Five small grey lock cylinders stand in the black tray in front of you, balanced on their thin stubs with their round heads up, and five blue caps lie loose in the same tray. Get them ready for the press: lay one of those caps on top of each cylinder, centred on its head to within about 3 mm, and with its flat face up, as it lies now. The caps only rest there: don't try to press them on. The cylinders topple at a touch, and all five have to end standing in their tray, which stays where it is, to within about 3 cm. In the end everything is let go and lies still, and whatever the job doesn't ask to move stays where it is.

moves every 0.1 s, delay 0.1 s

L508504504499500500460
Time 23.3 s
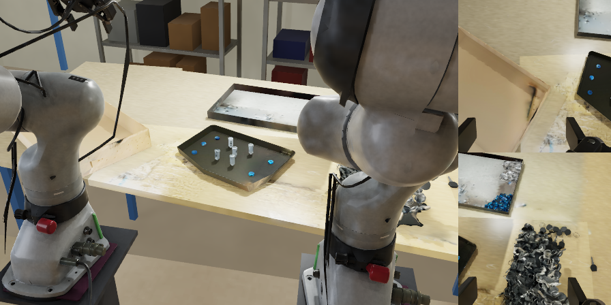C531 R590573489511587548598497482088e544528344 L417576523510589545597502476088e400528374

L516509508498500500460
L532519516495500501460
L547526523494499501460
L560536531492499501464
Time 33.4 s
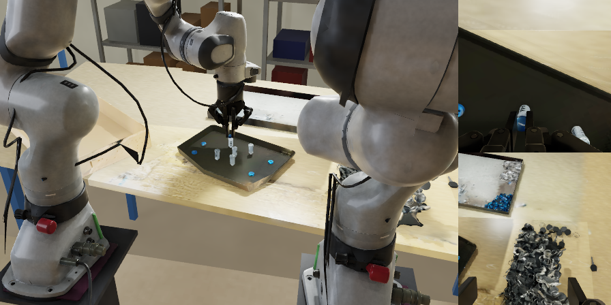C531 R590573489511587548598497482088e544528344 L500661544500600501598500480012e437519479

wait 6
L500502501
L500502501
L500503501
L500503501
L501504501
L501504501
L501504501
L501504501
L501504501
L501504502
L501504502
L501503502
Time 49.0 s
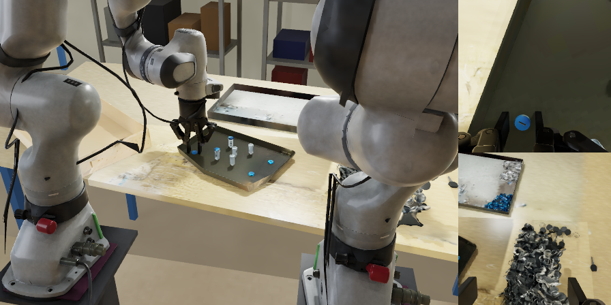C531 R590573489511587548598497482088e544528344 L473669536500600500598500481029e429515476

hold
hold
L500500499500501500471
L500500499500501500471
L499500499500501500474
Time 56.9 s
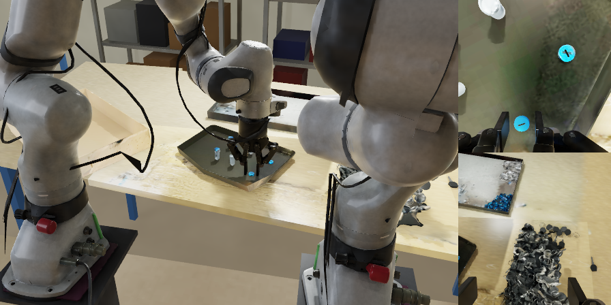C531 R590573489511587548598497482088e544528344 L514669506500600500598500480029e446517470

L498500498
L498500499
hold
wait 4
L499499499500500500471
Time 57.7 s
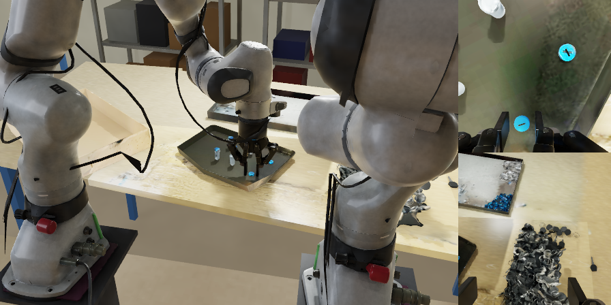C531 R590573489511587548598497482088e544528344 L514670506500600500598500480029e446517470

L499499499500500500471
L499499499500500500474
L499499499500500500484
L499488499500500500488
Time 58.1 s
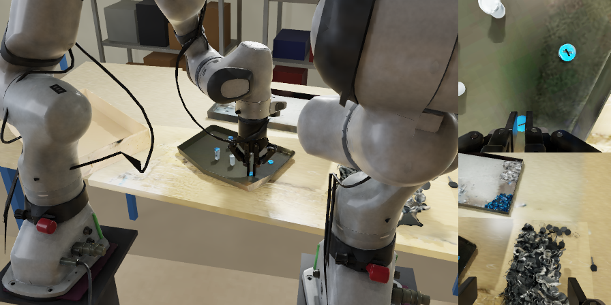C531 R590573489511587548598497482088e544528344 L514670506500600500598500480012e446517470

L499477499500500500488
L493464505500500500488
L485453511
L471456521
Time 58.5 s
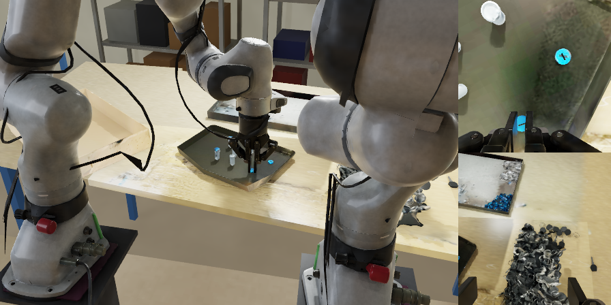C531 R590573489511587548598497482088e544528344 L515666508501600501598499480012e444516468

L459462529
L458479527
L463493521497501501490
L476502509497501501490
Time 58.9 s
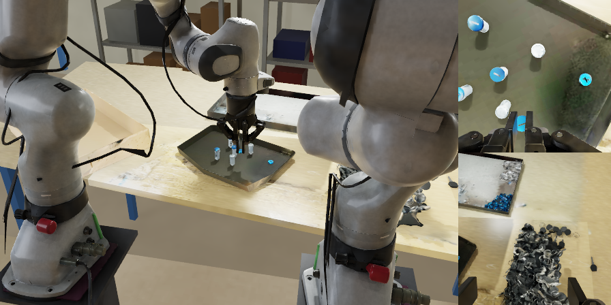C531 R590573489511587548598497482088e544528344 L506657517501600503598500481012e437511465

L488506501497501501490
L497505497497501500490
L501505497497502500490
L502505498
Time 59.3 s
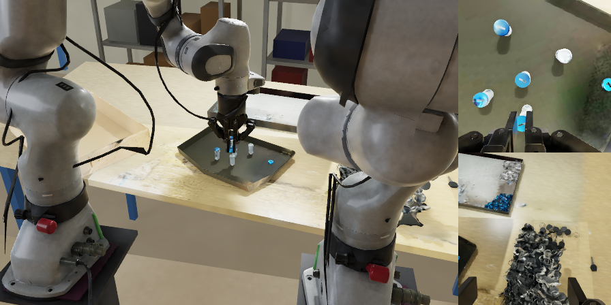C531 R590573489511587548598497482088e544528344 L501659519499600502598501481012e436511466

L503505499
L503504500
L504503500
L504502501
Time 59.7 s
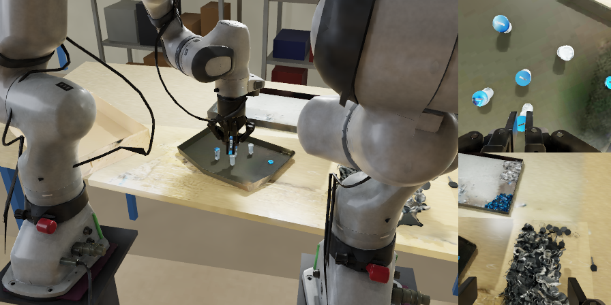C531 R590573489511587548598497482088e544528344 L500660518499600501598501481012e436511466

L504502501
L504501502
L504501502
L504501502
L504501502
L505501502
L505501502
L504501502
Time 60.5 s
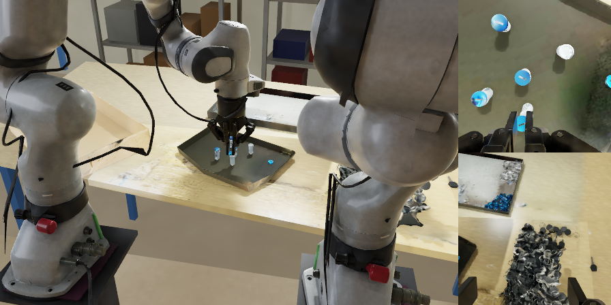C531 R590573489511587548598497482088e544528344 L500660518499600501598501479012e436512467

L504501501
L504500501
L504500501
L504500502
L504500502
L504500502
L504500501
L503500501
L503500501
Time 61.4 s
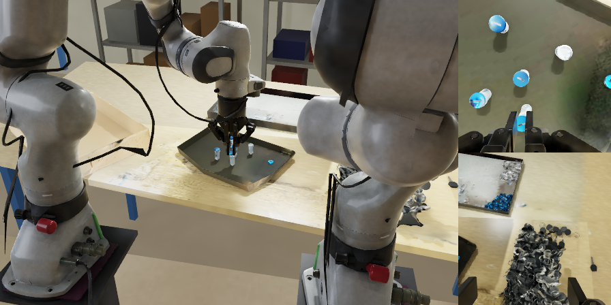C531 R590573489511587548598497482088e544528344 L501660519499600500598501479012e436512467

L502500501
L502500501
L502500501
L502500501
hold
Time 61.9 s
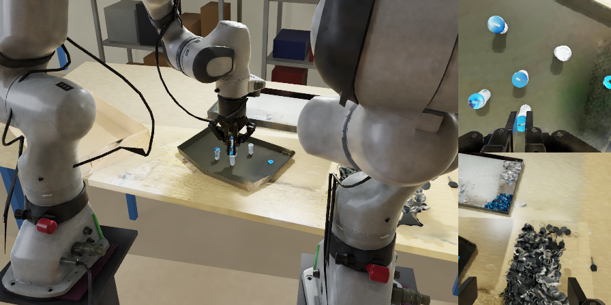C531 R590573489511587548598497482088e544528344 L501660519500600500598500479012e437512467

hold
hold
hold
hold
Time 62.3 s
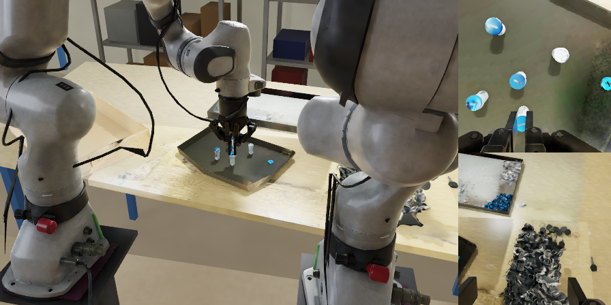C531 R590573489511587548598497482088e544528344 L502661519500600500598500479012e437512468

hold
L499500499
L499501500
L499501500
L499502500
L499502500
L499502500
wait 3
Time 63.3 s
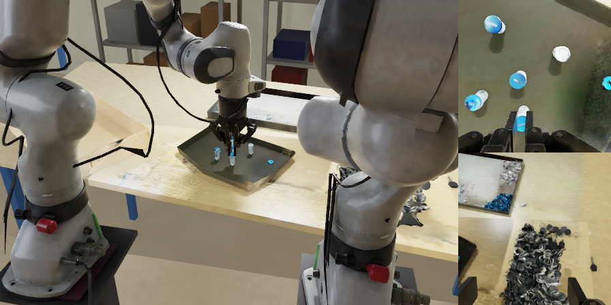C531 R590573489511587548598497482088e544528344 L501661519500600499598500479012e437512468

hold
L499500501501500500517
L499500501501500500517
L500500501501500500517
L500500501501500500509
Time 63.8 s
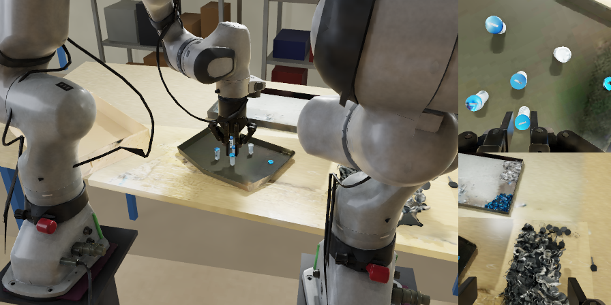C531 R590573489511587548598497482088e544528344 L501661519500600499598500479024e437512468

L500492500
L500484500
L514481501
L526478501
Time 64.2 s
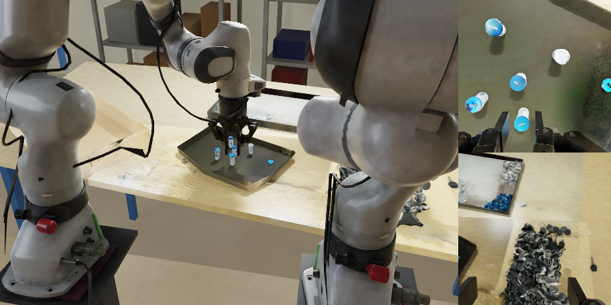C531 R590573489511587548598497482088e544528344 L502661520500600500598500479029e437512468

L551489501
L572503500
L574520499
L567535501
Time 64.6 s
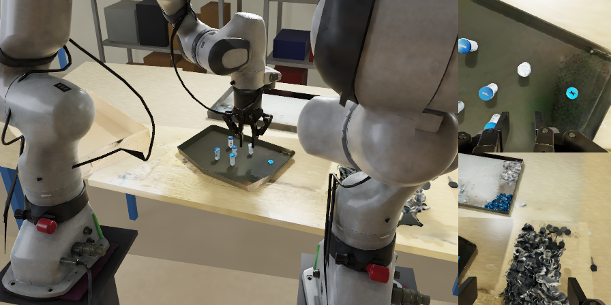C531 R590573489511587548598497482088e544528344 L515656521502600501598499478029e441514469

L542539504499498502500
L521535507500498503500
L507525508501498503500
L502515507502499502500
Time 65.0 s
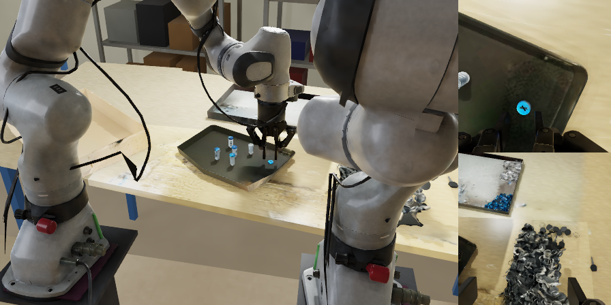C531 R590573489511587548598497482088e544528344 L528666520501600498598498479029e450523475

L502508505503499502500
L502504503503499501500
L502503502503499501500
L502503501
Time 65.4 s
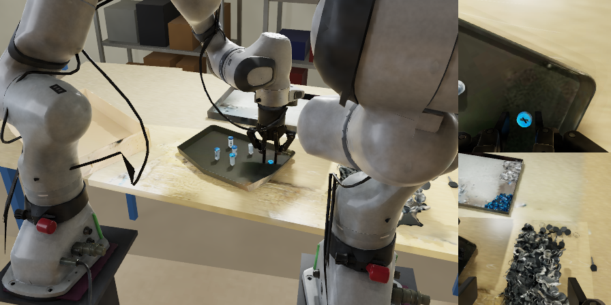C531 R590573489511587548598497482088e544528344 L528669521501600497598499479029e451526477

L502502501
L502502501
L502501501503499501500
L502501501503499501500
L502501501503499501500
L502501501
L502501502
L502501501
hold
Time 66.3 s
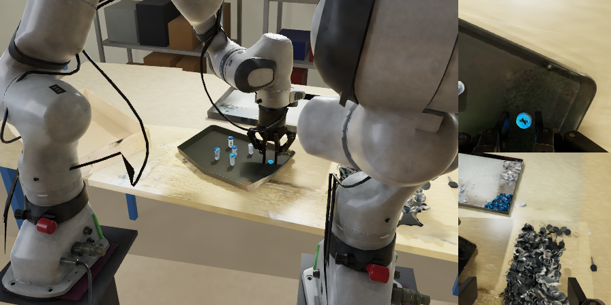C531 R590573489511587548598497482088e544528344 L528669521500600499598500480029e452526477

hold
hold
hold
hold
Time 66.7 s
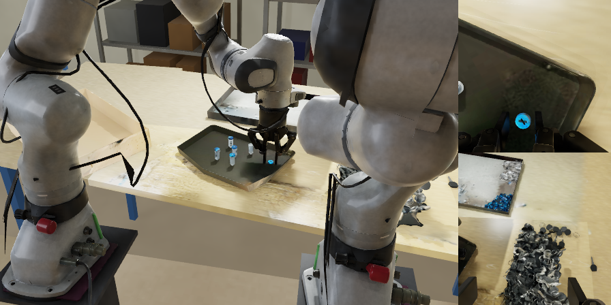C531 R590573489511587548598497482088e544528344 L528670521499600499598500480029e452526477

hold
hold
hold
hold
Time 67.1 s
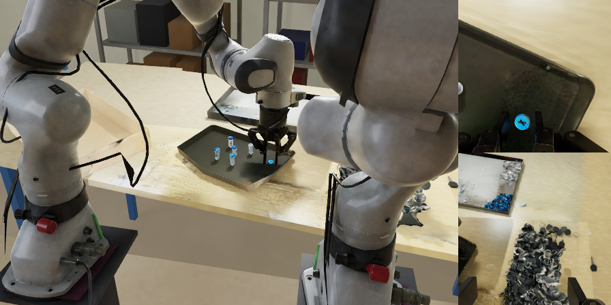C531 R590573489511587548598497482088e544528344 L529670521500600500598500480029e452526477

hold
L499500500500500500471
L499500500500500500471
L500500500500500500474
L500500500500500500484
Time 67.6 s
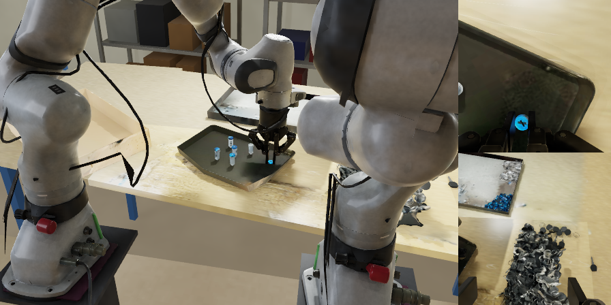C531 R590573489511587548598497482088e544528344 L529670521500600500598500480014e452526477

L500488499500500500488
L500477499500500500488
L492465505500500500488
L484454510
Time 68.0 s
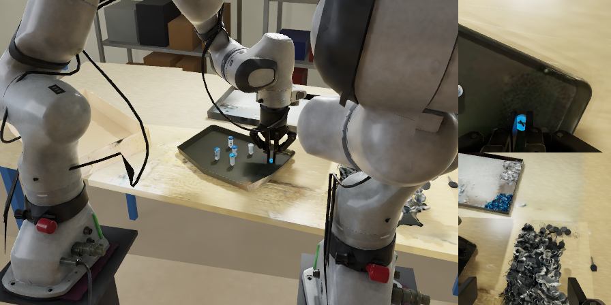C531 R590573489511587548598497482088e544528344 L530668522500600501598500480012e452525477

L468456519
L455461526497501501490
L453478522496501501490
L456493515496501501490
